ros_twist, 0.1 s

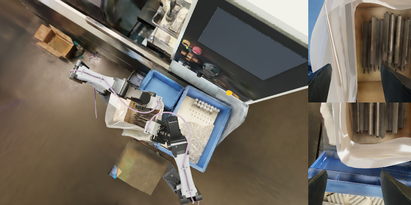R 106 -32 238, -33 53 -78, 85 53 -1, 60. L 159 127 230, 34 -51 -79, -83 -56 0, 55. Camera 96 -7 1299, 9 11 -99, 78 -62 0

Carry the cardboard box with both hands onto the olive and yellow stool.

right_twist: {linear: {x: -0.057, y: 0.061, z: -0.009}, angular: {x: -0.06, y: -0.01, z: -0.01}}
right_gripper: {position: 0.059}
left_twist: {linear: {x: 0.000, y: 0.000, z: 0.000}, angular: {x: 0.00, y: 0.00, z: 0.00}}
left_gripper: {position: 0.055}
